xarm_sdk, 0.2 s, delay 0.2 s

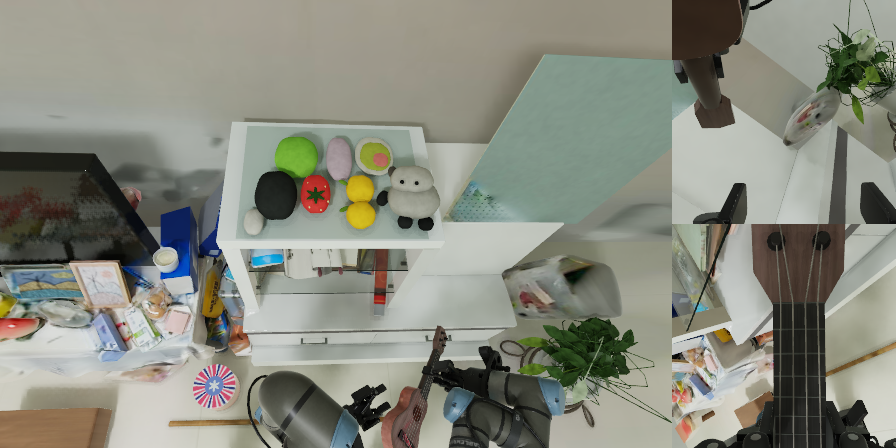R 294 -353 685, 28 66 -70, -50 -53 -69, 32. L 256 -253 554, 44 -90 -2, -55 -25 -80, 75. Camera 149 -2 1774, 50 -9 -86, -4 -100 8
right.set_servo_cartesian([294.1, -352.9, 685.0, -135.4, 10.3, -33.2])
right.set_gripper_position(315)
left.set_servo_cartesian([255.6, -252.8, 554.5, -91.4, -37.1, -153.1])
left.set_gripper_position(731)

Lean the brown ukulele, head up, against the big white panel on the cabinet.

right.set_servo_cartesian([294.1, -353.0, 685.0, -135.4, 10.3, -33.1])
right.set_gripper_position(0)
left.set_servo_cartesian([251.2, -246.5, 547.0, -94.5, -36.5, -150.2])
